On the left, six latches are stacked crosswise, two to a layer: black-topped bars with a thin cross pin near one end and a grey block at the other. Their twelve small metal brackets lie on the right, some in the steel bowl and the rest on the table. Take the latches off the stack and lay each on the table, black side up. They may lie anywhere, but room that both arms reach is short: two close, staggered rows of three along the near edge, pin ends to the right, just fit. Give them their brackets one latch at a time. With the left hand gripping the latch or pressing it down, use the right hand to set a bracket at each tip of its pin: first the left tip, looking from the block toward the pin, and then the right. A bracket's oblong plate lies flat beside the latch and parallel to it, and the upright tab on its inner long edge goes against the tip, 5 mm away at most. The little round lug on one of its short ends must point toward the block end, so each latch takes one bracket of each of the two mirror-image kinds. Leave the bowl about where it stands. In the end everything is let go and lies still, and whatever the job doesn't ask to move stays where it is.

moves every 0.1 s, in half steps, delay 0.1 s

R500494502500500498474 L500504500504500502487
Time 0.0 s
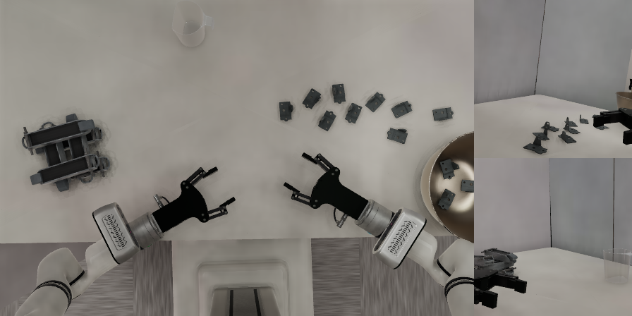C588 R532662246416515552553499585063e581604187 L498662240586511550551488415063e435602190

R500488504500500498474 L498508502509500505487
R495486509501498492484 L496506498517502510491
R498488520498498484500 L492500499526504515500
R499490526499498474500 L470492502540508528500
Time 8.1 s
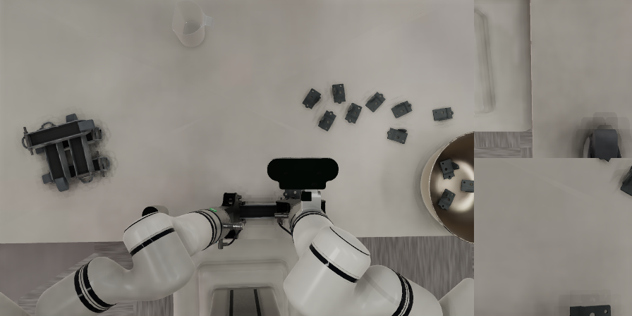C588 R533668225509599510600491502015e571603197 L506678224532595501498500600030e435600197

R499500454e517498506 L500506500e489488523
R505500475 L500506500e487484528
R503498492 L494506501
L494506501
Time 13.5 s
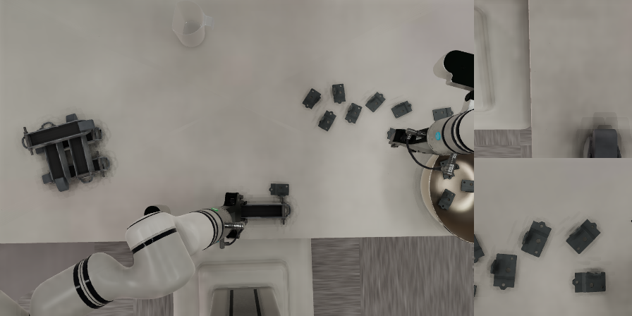C588 R590663260508600497595492470030e605576214 L507678224532595500498500600030e434598199

R510494515 L494506501
R501496508 L494506501
R493496505 L494506501
R495496505 L494506501
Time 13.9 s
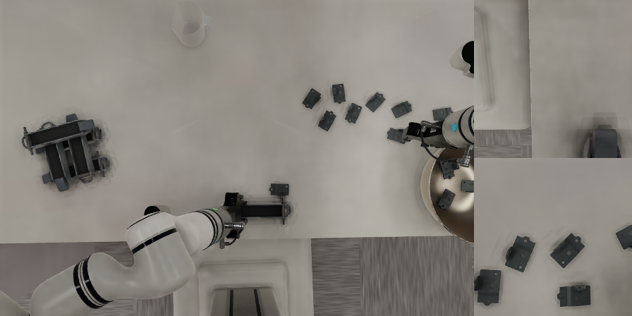C588 R592662261507600497595492470030e605574215 L507678224532595500498500600030e434598199

R495496505 L494506501
R495498505 L494506501
L494506501
L494506501
L494506501
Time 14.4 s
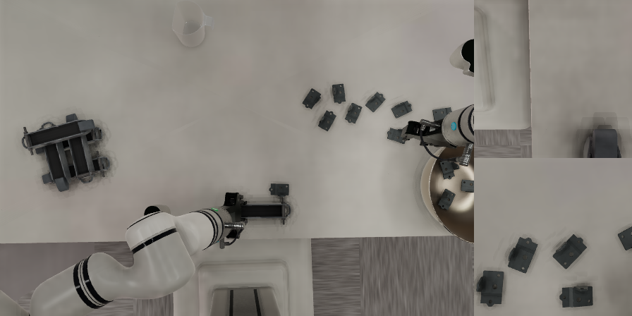C588 R591662262507600498595493470030e605574215 L507678224532595500498500600030e434598199

L494506501
L494506501
R502514504 L494506501
R503528508500500502500 L494506501
R504552514501500506500 L494506501
R504570520503502508500 L494506501
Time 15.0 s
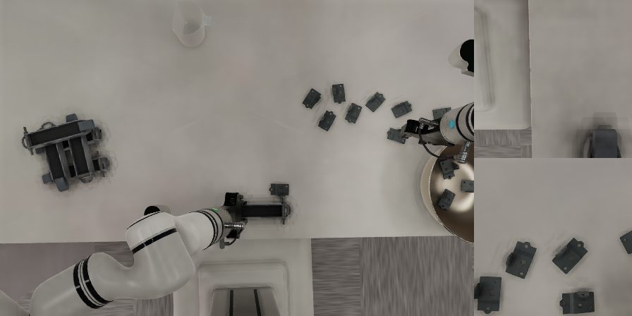C588 R593668264505600498595494470030e603575216 L507678224532595500498500600030e434598199

R500562514 L494506501
R495546511 L494506501
R495530509 L494506501
R497520504 L494506501
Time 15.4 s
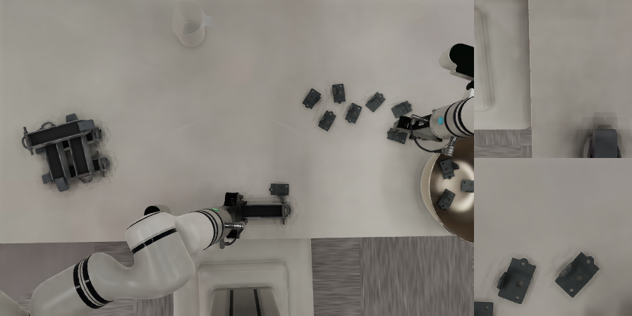C588 R593678267503600499595496468030e599578217 L507678224532595500498500600030e434598199

R496510502500498500487 L494506501
R496504500500498500487 L494506501
R496502498500498500492 L494506501
L494506501
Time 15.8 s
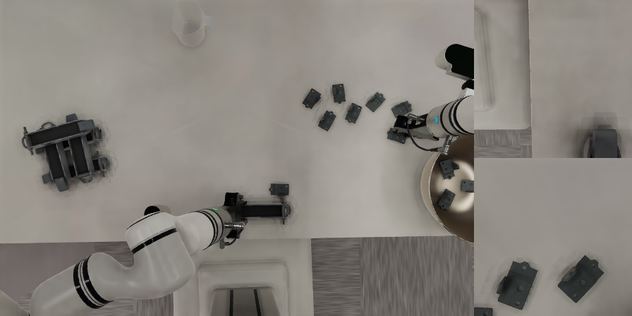C588 R593679267503600499595497468018e598579218 L507678224532595500498500600030e434598199

L494506501
L494506501
L494506501
R500500500498500500490 L494506501
R500500500500500500490 L494506501
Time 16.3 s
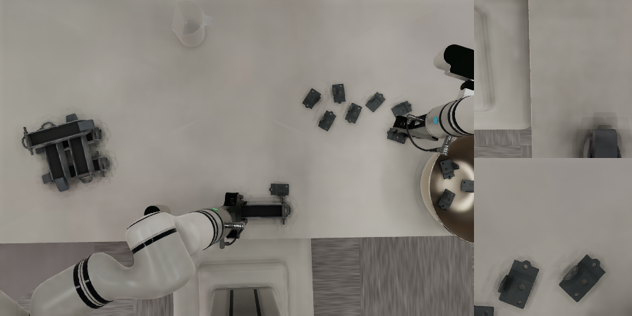C588 R593679267504600499595496469015e597579218 L507678224532595500498500600030e434598199

R496498502500500500494 L494506501
R502500500500500500494 L494506501
R502500500500500500495 L494506501
L494506501
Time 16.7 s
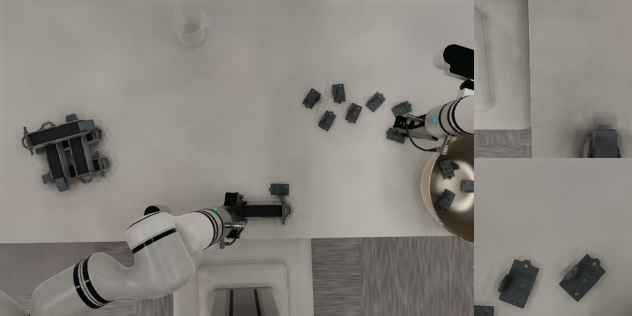C588 R593679267503600499595496469014e597579218 L507678224532595500498500600030e434598199

L494506501
L494506501
L494506501
L494506501
L494506501
L494506501
L494506501
R500486500 L494506501
R500470500 L494506501
R491458493 L494506501
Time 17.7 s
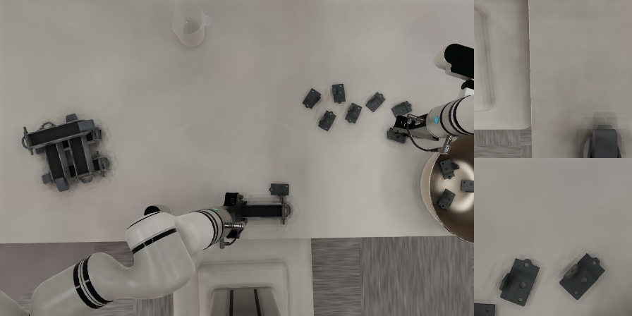C588 R593676267503600499595497469014e599578217 L507678224532595500498500600030e434598199

R482454482 L494506501
R459464463500496500490 L494506501
R443476446500492498490 L494506501
R421492425498486498490 L494506501
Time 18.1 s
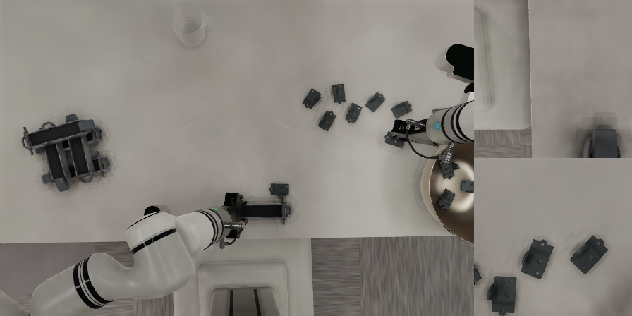C588 R582668258504600500596496472014e603579213 L507678224532595500498500600030e434598199

R407500416498482500490 L494506501
R395504410498480502490e476550469 L494506501
R395504412500480500490e462554472 L494506501
R390506408498480500490 L494506501
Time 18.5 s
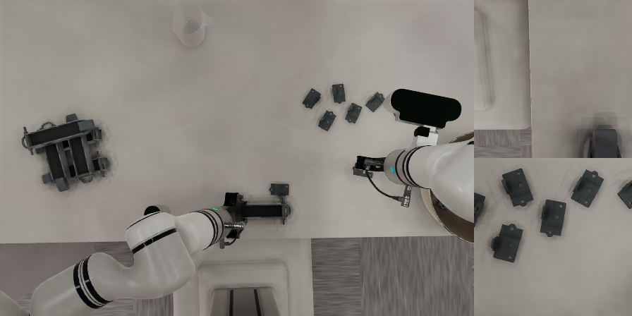C588 R565668243505600500598495483014e600585209 L507678224532595500498500600030e434598199

R391504410498480502490 L494506501
R391502412500480502490 L494506501
R389500413500480502490 L494506501
R394498422500484504490e422538487 L494506501
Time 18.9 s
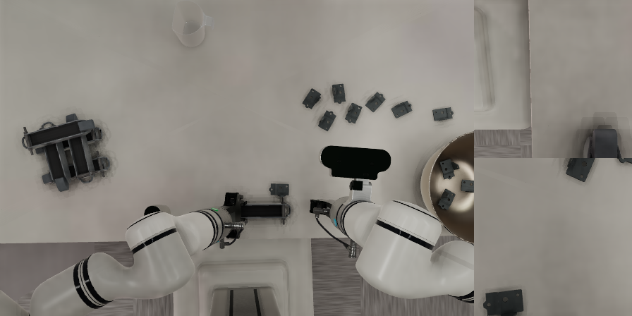C588 R544669225505600500600495497014e589593206 L507678224532595500498500600030e434598199

R403498431500488504490e422532489 L494506501
R432500450 L494506501
R454498469 L494506501
R480500486 L494506501
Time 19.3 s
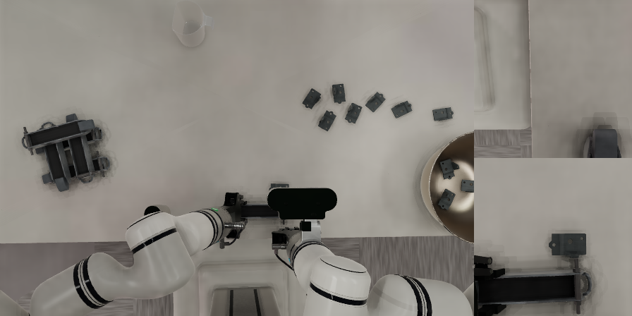C588 R530669214503600500600497502014e578598205 L507678224532595500498500600030e434598199

R491500493e493494511 L494506501
Re499492512 L494506501
L494506501
L494506501
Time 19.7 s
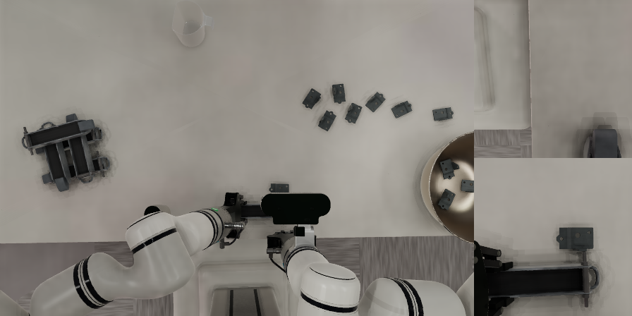C588 R529669213503600500600497502014e577598206 L507678224532595500498500600030e434598199

L494506501
L494506501
L494506501
R496512500 L494506501
R492524501 L494506501
R494528501 L494506501
R494526499e499492512 L494506501
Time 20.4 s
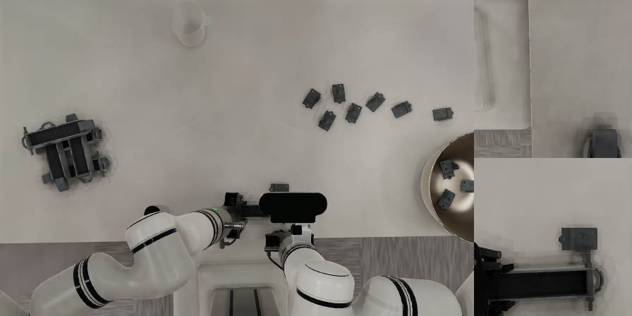C588 R528673213503600500600497502014e577597207 L507678224532595500498500600030e434598199

R497522504e500488520 L494506501
R502518514 L494506501
R504514514 L494506501
R501510512 L494506501
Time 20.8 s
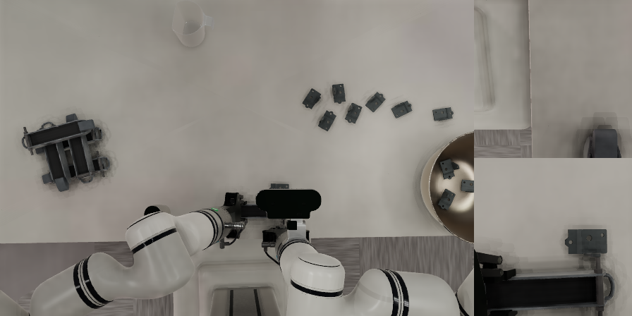C588 R528677215503600500600497502014e577596209 L507678224532595500498500600030e434598199

R501508510e500488520 L494506501
R501508506e501486522 L494506501
R503506506 L494506501
R502502504 L494506501
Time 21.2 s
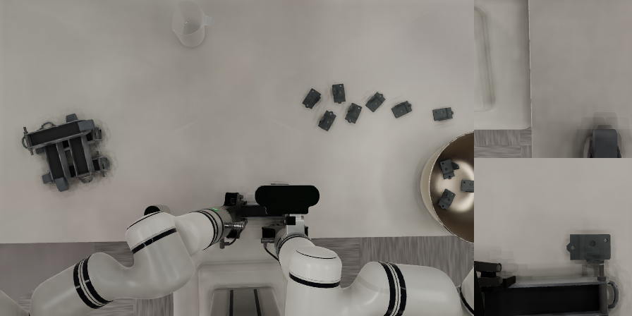C588 R527678216503600500600497502014e577595211 L507678224532595500498500600030e434598199

R502500502500500498514 L494506501
R502500502500500498512 L494506501
R500500502500500500510 L494506501
L494506501
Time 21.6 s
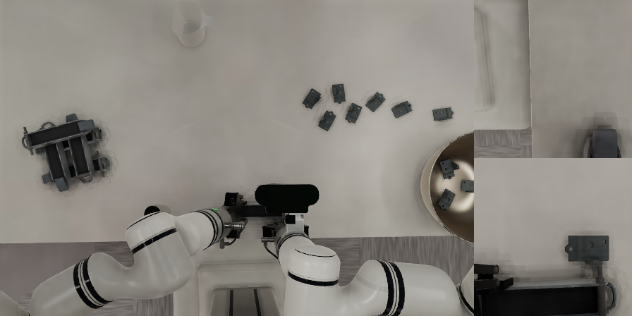C588 R528678216504600500600496502025e577595211 L507678224532595500498500600030e434598199

L494506501
L494506501
L494506501
L494506501
L494506501
L494506501
L494506501
L494506501
L494506501
L494506501
L494506501
R500486500500500500505 L494506501500500504515
R500470500500500500505 L494506501500500504515
R510456515502496500500 L494506501500500502513
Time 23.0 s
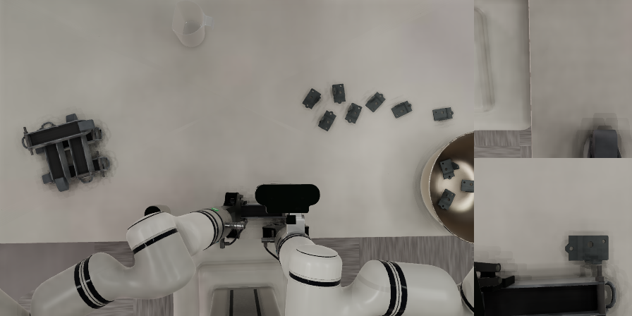C588 R528674216503600500600497503030e578593213 L506679225531595501498500600042e433598200

R521448528502492500500 Le492490515
R544460549502466500500 L494484499e483484522
R560474563502440500500e559444539 L484466502
R567488573504422498500 L466450506502506502500
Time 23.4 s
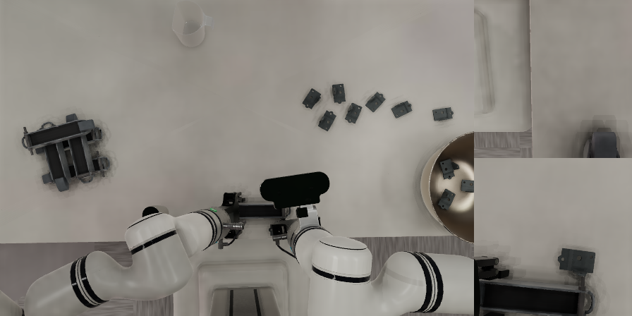C588 R536667226502600501593497536030e586585218 L504674224531595500499500600044e429595203

R565494571504406498500 L449442514502510504500
R562498567504402498500 L419450530509534509500
R562498567504404498500e551452506 L400460538516556514500
R562498565503404496500e544460499 L387472546518578520500
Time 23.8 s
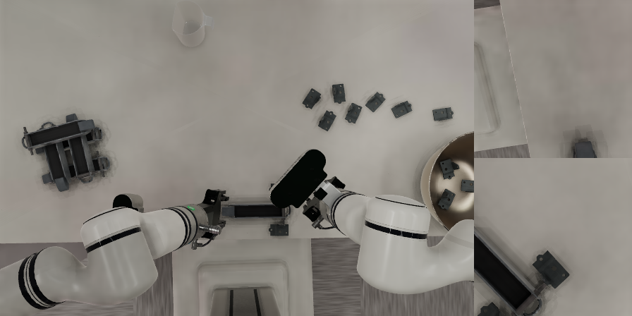C588 R546666238501600504549496587030e596574222 L490665229526597500524494597044e422587208

R560500561503406496500 L389476545519596524500
R560500561505404495500 L387478548515598524500
R558498566505404495500 L389478545511600525500
R560498565505404493500 L387478548507600523500
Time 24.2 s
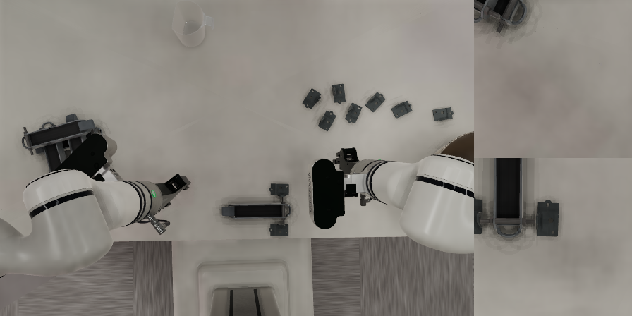C588 R558667249500600507475493597030e603566223 L468661237508600497586494551044e414571217

R558496566507406493500e521478493 L389478545501600522500
R558496562507406493500e517486492 L387478546496600521500
R557500556505406491500 L389478545492600521500
R557500560507406489500 L389478545486598522500
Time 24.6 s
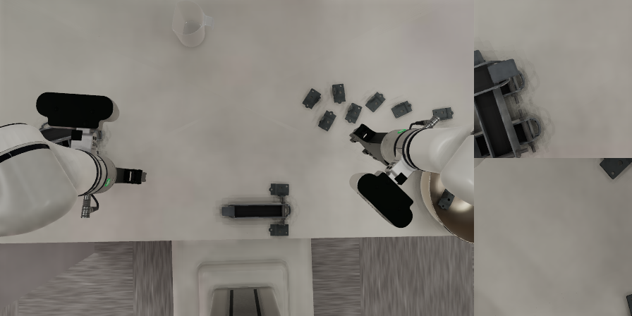C588 R569666262498599511415493552030e606561222 L445657246490599495596508473044e412559221

R554498562507404491500 L391476545483598522500
R556500562507404489500 L387476546478596519500
R558500566507406489500e492514501 L385476546476594519500
R554510564505430491500e479528507 L389476545482566514500
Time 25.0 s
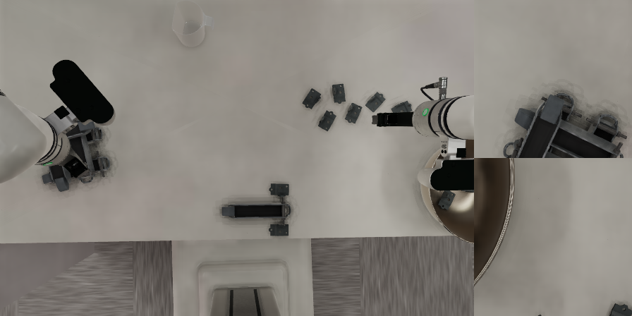C588 R582666277497599515402501479030e605560223 L421653255472596493547508412044e413553223

R553528554503450494500 L397478545485544510500
R528534533500474498500 L423482533493522507500
R504534516500494500500 L452488522
R488522503 L479494513
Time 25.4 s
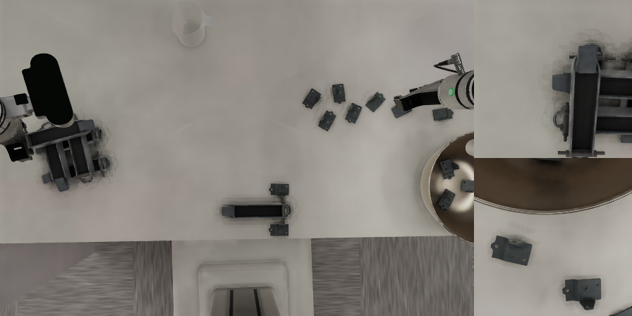C588 R590671285497599516410504457030e600565225 L405650261466594493527502404044e413551224

R492508499 L493496507
R496502500 L500498504
L500498504
L500498504
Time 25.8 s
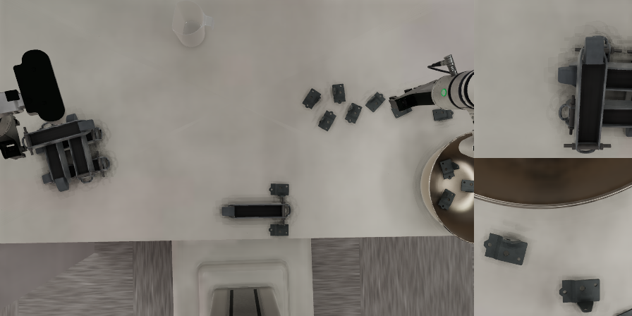C588 R590672285497599516410504457030e599566225 L404650262466594493527503404044e412550224

hold
hold
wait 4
R504502500498500496500 L510510503
R508506499497500490500 L521518508
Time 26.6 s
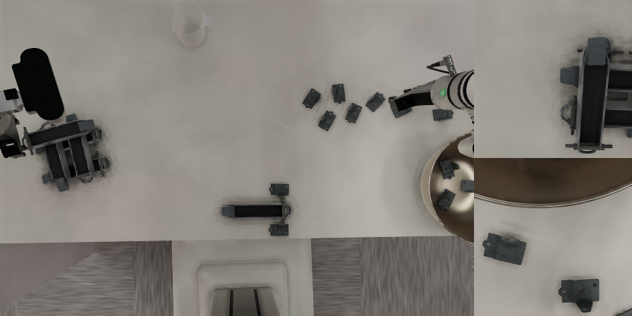C588 R590672285498599515410505457030e598567226 L405650262466594493528503404044e414552225

R506510497497498488500 L550540514
R505512495499498490500 L569556520
R509518491499500494500 L573560518
R509524489 L562556515
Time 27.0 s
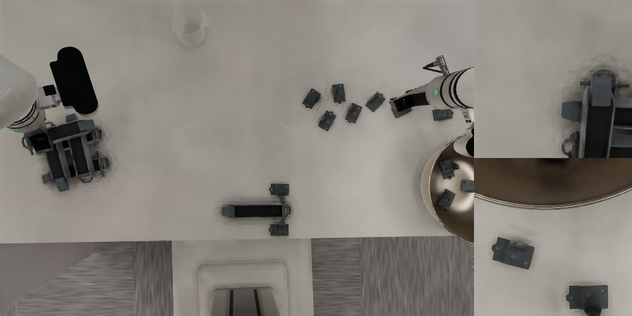C588 R591675284504599515410510457030e595567227 L416659266466594493528503404044e422558228

R509522487 L535546506
R505518489 L518538500
R503510494500500500488 L502524500
R503504496500500500488 L502518498
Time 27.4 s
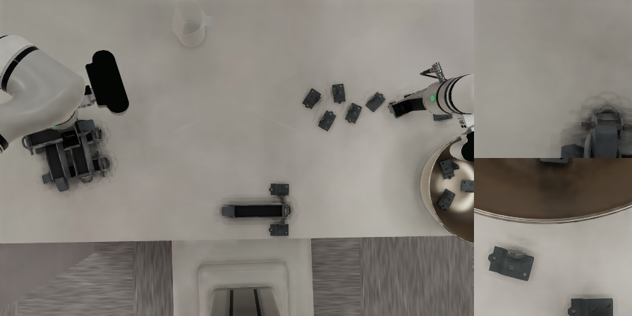C588 R592678283504599514410510457026e595569226 L421667267466594494528504404044e429563230

R502500498500500500482 L500510498500502500460
R504500500500500498488 L500506496500502500460
R504500500500500498494 L500502496498500500469
L498502496498500500470
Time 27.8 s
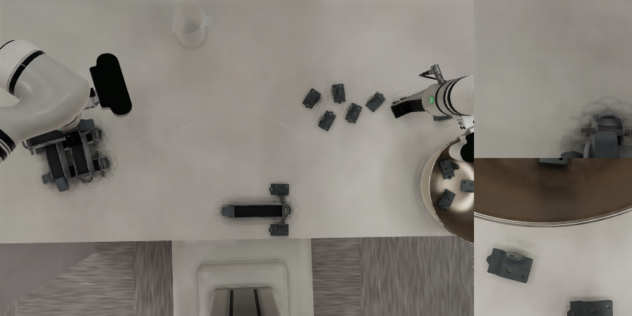C588 R592678282505599514411511456013e595569226 L421668267466594494527503404030e430564230

L500502498500500500470
L502502498500500500470
R502500500500500500504
hold
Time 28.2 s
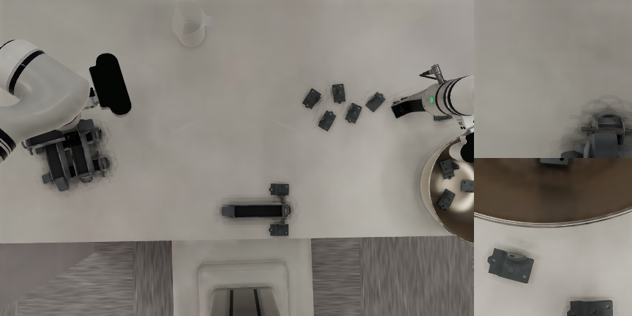C588 R592678282505599514411511456013e595569226 L420668267466594494527504404030e429563230

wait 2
L500486498
L500470498
L504440500
L512420501500496502490
R500492500 L532426500500486500490
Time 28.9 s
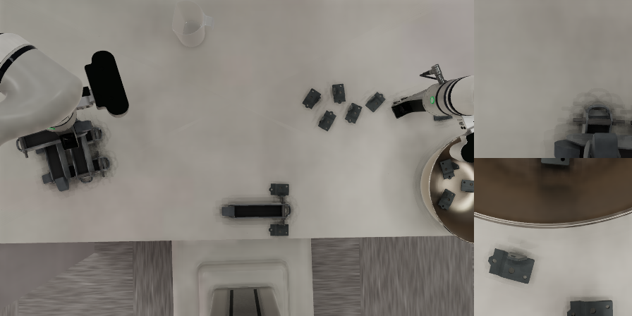C588 R593678282505599514411511456013e596569226 L423658265466594492529502404030e428559231

R500486500 L546440497502478500490
R498472498 L567460490502464500490
R497462494 L577474487500452500490
R490462487498492498500 L599488482498432498490
